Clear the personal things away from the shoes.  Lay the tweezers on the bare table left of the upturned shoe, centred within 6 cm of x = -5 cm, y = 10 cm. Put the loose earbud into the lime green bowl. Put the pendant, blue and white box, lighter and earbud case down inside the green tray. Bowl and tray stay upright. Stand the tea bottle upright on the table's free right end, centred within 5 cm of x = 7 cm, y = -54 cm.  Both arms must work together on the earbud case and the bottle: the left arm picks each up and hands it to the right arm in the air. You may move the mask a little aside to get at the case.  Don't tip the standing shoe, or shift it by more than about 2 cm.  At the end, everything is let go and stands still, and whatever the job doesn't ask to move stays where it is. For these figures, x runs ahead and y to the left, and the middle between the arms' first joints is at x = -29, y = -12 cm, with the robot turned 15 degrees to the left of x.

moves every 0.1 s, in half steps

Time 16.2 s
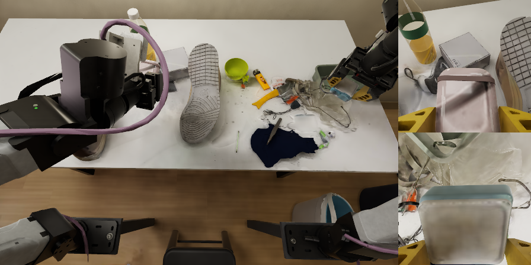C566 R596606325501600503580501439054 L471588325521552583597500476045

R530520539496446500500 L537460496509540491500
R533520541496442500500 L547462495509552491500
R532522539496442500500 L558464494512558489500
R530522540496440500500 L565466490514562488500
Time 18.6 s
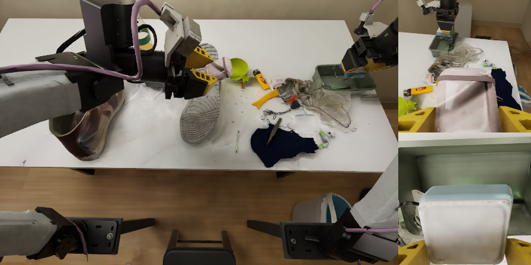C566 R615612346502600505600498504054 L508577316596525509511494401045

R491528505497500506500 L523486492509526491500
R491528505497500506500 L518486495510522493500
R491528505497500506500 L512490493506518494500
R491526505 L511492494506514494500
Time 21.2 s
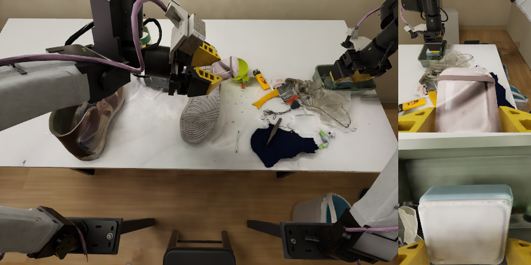C566 R614624346499600502600501504054 L511575315598522500500498400045

R500526504
R503518505
R502516504
R500520500
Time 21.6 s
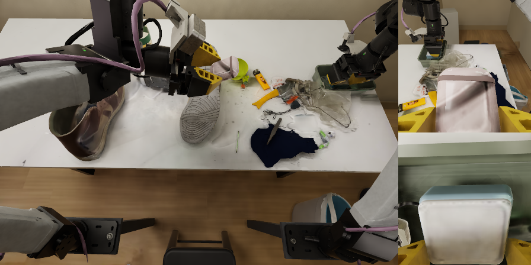C566 R614627347499600503600501504054 L511575315598522500500498400045

R499520498
R499520498
R500522496
R498516496
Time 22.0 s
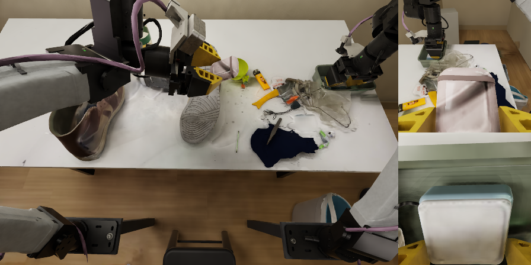C566 R614629347499600504600501504054 L511575315598522500500498400045

R498512496
R501508497
R500506496
R499508494
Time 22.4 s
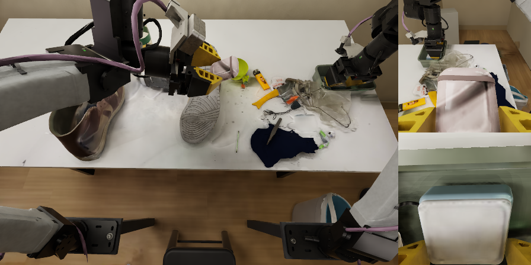C566 R614630347500600504600500504054 L511575315598522500500498400045

R499508494
R499508494
R499508494
R498506492
R499506494
R499506494
R499504494
R499506494
R499506494
R499506494497500499514
R499504494497500499511
R499504494497500499506
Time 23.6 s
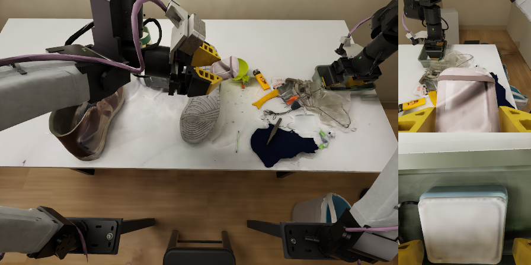C566 R614630347500600504600500504065 L511575315598522500500498400045

R499504494
R499504494
R499504494
R499470494
R499436494
R499404494
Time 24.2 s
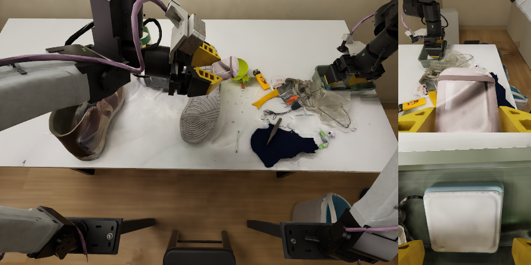C566 R614626348500600505600500504065 L511575315598522500500498400045

R499390494
R484396479496500505500
R471408468491500509500
R437428450486500525500
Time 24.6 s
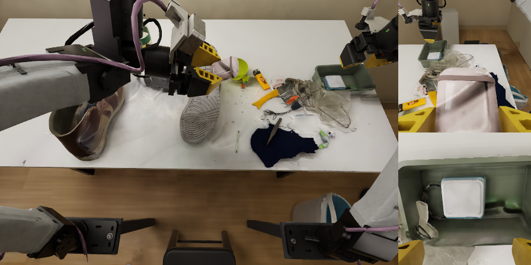C566 R614609348499600508600500504065 L511575315598522500500498400045

R409434444488500538500
R393444443491500543500
R390436447497500542500
R401426455504500538500
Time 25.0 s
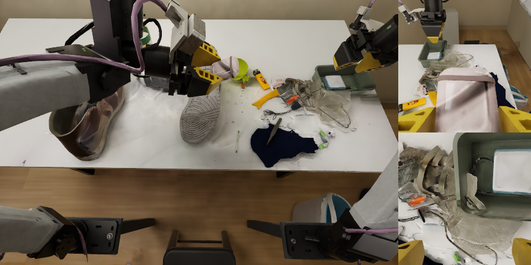C566 R601604342481598502598519504065 L511575315598522500500498400045

R406420459508502536500
R407426461509502538500
R410434462506500537500
R406434464505500540500
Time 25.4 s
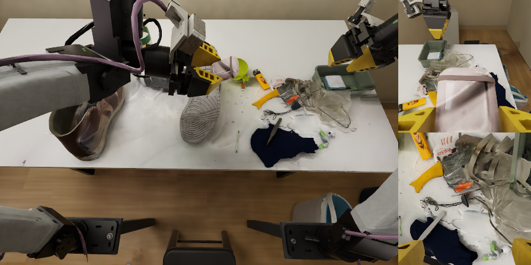C566 R589597337465593504593535504065 L511575315598522500500498400045

R406432464505500540500
R407432461505500540500
R406430459505500540495
R406428459505500540495
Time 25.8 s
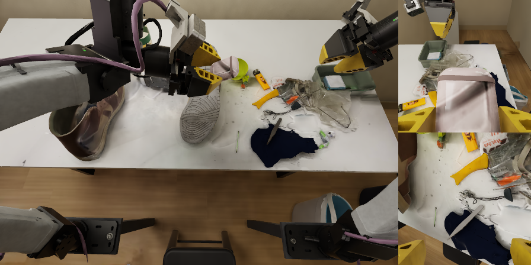C566 R577591332449586505586551505061 L511575315598522500500498400045

R410430462504500541500
R407430461502500542500
R407430461500500543500
R410432459499500541500
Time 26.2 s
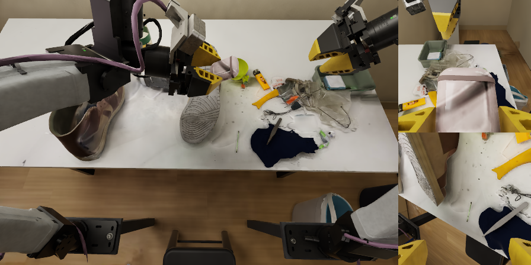C566 R566585328436577505577564505060 L511575315598522500500498400045

R410428457496500540500
R410426457492502540500
R412428458491502539500
R411430456490502541500
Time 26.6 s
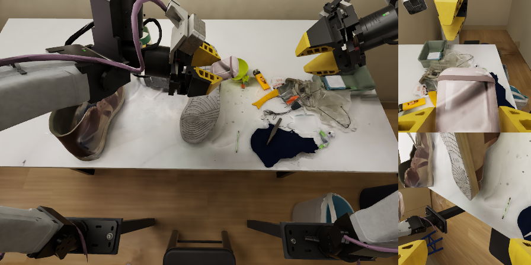C566 R552578323423564501564577503060 L511575315598522500500498400045

R412430454490502541500
R420434461494504540500
R417438467496504536500
R419446475502504533500
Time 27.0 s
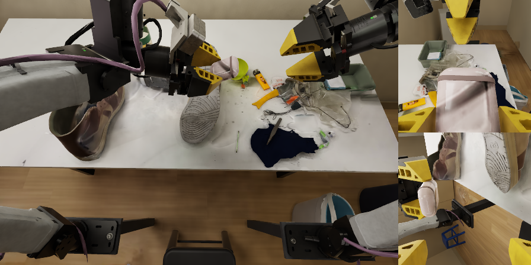C566 R540572317414551498551586497060 L511575315598522500500498400045

R423452479504502529500
R449460489505502522500
R460470496507504517500
R464480501506504511500
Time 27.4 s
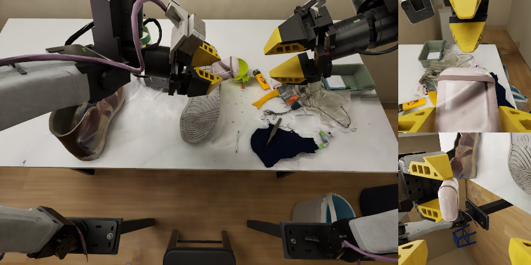C566 R531571316411545498545589495060 L511575315598522500500498400045

R461486496505502509500
R464480496506500508500
R473480496508500507500
R478480496508500507500
